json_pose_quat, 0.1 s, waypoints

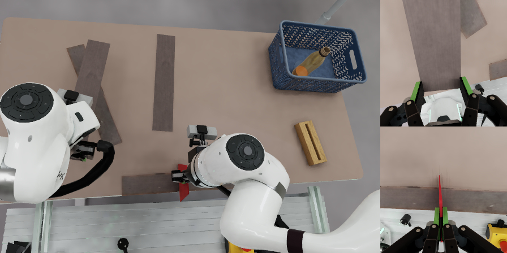R 253 48 60, 0 13 -99, 2 -99 -13, 4. L 317 355 104, 0 0 -100, -16 -99 0, 64. Camera 146 208 857, 31 -21 -93, -5 -98 20
{"right": {"position": [0.253, 0.048, 0.060], "rotation": [0.065, -0.998, -0.008, -0.002], "gripper": 0.004}, "left": {"position": [0.317, 0.355, 0.104], "rotation": [0.001, 0.997, -0.079, 0.002], "gripper": 0.064}}

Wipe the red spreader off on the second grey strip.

{"right": {"position": [0.251, 0.018, 0.060], "rotation": [0.063, -0.998, -0.014, -0.002], "gripper": 0.000}, "left": {"position": [0.317, 0.356, 0.104], "rotation": [0.000, 0.997, -0.078, 0.002], "gripper": 0.024}}
